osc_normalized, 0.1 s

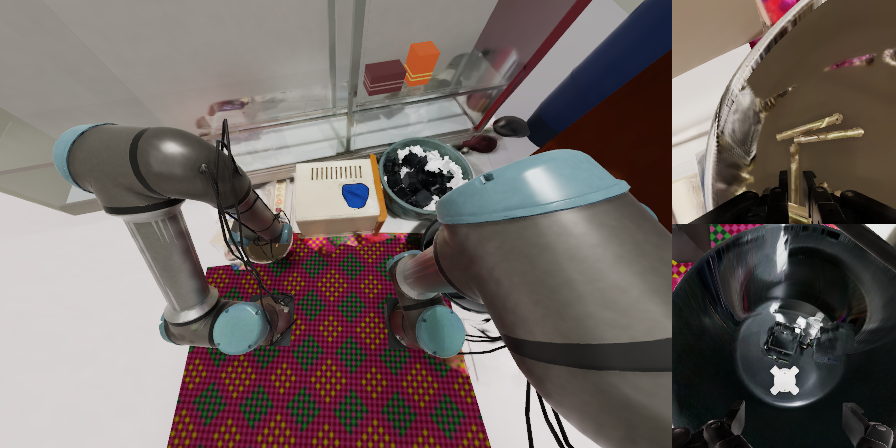R 227 -571 94, -1 0 -100, 100 -8 -1, 87. L 398 348 -171, -1 -3 -100, -95 32 0, 17. Camera 67 9 747, 38 1 -93, 2 -100 -1

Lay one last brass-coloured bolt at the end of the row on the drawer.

[0.000, 0.000, 0.000, 0.000, 0.000, 0.000, -1.00, 0.000, 0.000, -0.008, 0.000, 0.000, 0.000, 0.60]
